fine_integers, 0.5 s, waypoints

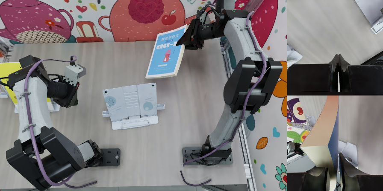R 431 -119 183, 26 75 -60, -12 -60 -79, 14. L 208 299 129, 23 -33 -91, -56 -81 16, 0. Camera -23 28 810, 35 0 -94, -2 -100 -1
43063,-11949,18256,-22105,2754,-2321,1396,20829,29882,12919,27252,-8030,4643,0

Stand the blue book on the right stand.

43121,-11959,17904,-21833,3056,-2125,0,21274,29894,13313,27208,-8026,4886,0
